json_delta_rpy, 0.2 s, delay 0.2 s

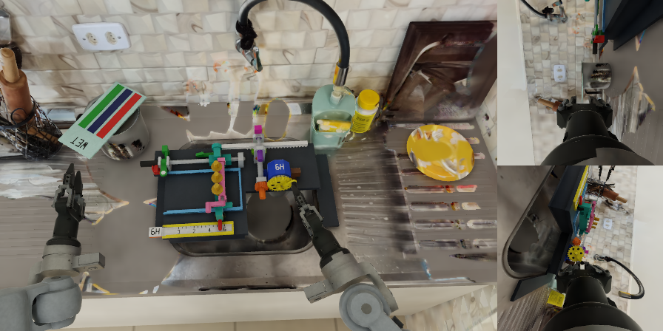R 503 -182 136, 93 37 -9, -1 25 97, 12. L 573 336 136, 100 3 1, 1 -1 -100, 38. Camera 126 -62 952, 48 -2 -88, -4 -100 0

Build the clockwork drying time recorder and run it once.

{"right": {"position": {"x": -0.6, "y": -2.7, "z": -6.4}, "grip": 0.00}, "left": {"grip": 0.38}}
